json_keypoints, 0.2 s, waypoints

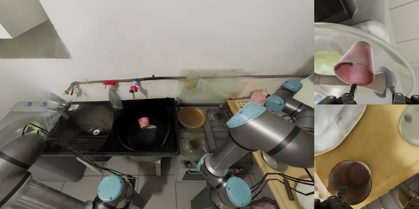R 450 -635 220, 8 -8 -99, -84 53 -11, 87. L 202 1108 131, 37 57 -74, -91 36 -18, 54. Camera -106 58 970, 66 4 -75, 3 -100 -2
{"right": {"points": [440.5, -625.4, 339.2, 494.9, -663.3, 225.7, 404.9, -606.6, 214.1]}, "left": {"points": [158.0, 1039.5, 219.7, 168.2, 1121.3, 124.9, 236.1, 1094.3, 137.9]}}

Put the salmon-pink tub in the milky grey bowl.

{"right": {"points": [440.5, -625.5, 339.2, 495.1, -663.5, 225.8, 404.6, -606.5, 214.1]}, "left": {"points": [156.9, 1040.0, 229.6, 167.5, 1122.0, 135.2, 234.8, 1095.1, 148.1]}}
